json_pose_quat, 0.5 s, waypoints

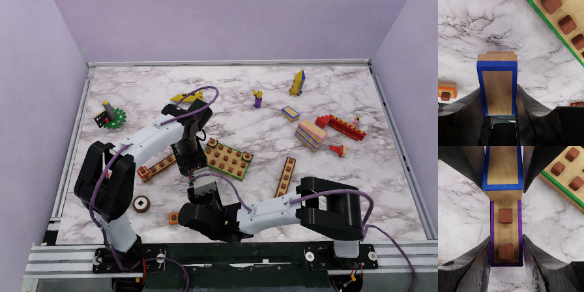R 183 97 44, 85 28 -45, 33 -94 3, 31. L 238 118 74, 2 -4 -100, 33 -94 5, 31. Camera -166 52 944, 50 -1 -87, -1 -100 0
{"right": {"position": [0.183, 0.097, 0.044], "rotation": [0.074, -0.839, -0.152, -0.518], "gripper": 0.031}, "left": {"position": [0.238, 0.118, 0.074], "rotation": [0.022, 0.985, 0.169, 0.006], "gripper": 0.031}}

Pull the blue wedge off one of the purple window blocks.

{"right": {"position": [0.177, 0.091, 0.031], "rotation": [0.066, -0.849, -0.166, -0.498], "gripper": 0.000}, "left": {"position": [0.236, 0.117, 0.079], "rotation": [0.025, 0.985, 0.169, 0.001], "gripper": 0.000}}
